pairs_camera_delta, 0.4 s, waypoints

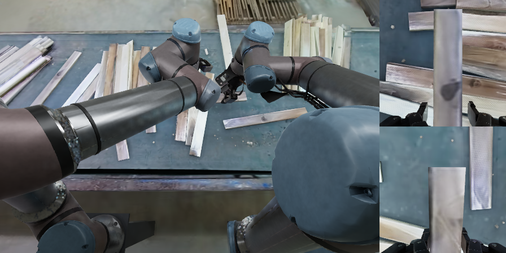R 140 -125 794, -19 44 88, 8 90 -43, 45. L -6 -120 775, 1 44 90, -8 -89 44, 60. Camera 767, -1 -43 -90

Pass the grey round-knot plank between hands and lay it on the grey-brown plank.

R: position x=+148 y=+3 z=+25 rotation rx=+0.0 ry=-0.7 rz=-1.9 grip=-40 | L: position x=+0 y=-7 z=-14 rotation rx=+0.1 ry=+0.1 rz=+0.0 grip=-1
